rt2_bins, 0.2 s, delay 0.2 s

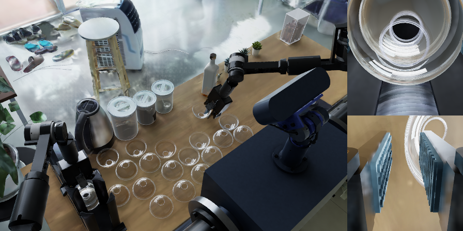R 533 -338 54, 36 -4 -93, 93 -9 36, 19. L 505 319 99, 1 3 -100, 6 100 3, 74. Camera -120 393 1114, 53 -42 -74, -62 -79 0

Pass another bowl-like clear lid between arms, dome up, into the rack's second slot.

0 128 129 127 128 128 128 195 128 128 125 128 128 128 34
